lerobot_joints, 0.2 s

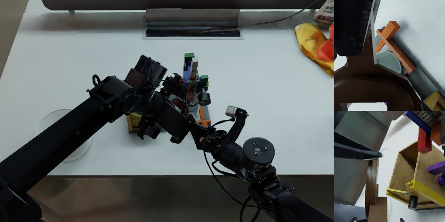R joints 29 78 36 35 -16 53, 346 -47 200, 68 72 -15, 33 -47 -82, 30. L joints -35 108 104 -51 11 94, 385 4 200, 33 -48 -81, -65 51 -57, 71. Camera -4 -5 852, 51 4 -86, 6 -100 0
{"right_j1.pos": 28.6, "right_j2.pos": 78.1, "right_j3.pos": 36.0, "right_j4.pos": 35.1, "right_j5.pos": -16.3, "right_j6.pos": 52.6, "right_grip.pos": 35, "left_j1.pos": -35.0, "left_j2.pos": 107.7, "left_j3.pos": 104.0, "left_j4.pos": -51.3, "left_j5.pos": 10.7, "left_j6.pos": 93.7, "left_grip.pos": 81}

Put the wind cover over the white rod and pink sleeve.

{"right_j1.pos": 28.7, "right_j2.pos": 78.7, "right_j3.pos": 36.3, "right_j4.pos": 35.5, "right_j5.pos": -16.1, "right_j6.pos": 52.7, "right_grip.pos": 35, "left_j1.pos": -35.0, "left_j2.pos": 107.7, "left_j3.pos": 104.0, "left_j4.pos": -51.3, "left_j5.pos": 10.7, "left_j6.pos": 93.7, "left_grip.pos": 34}
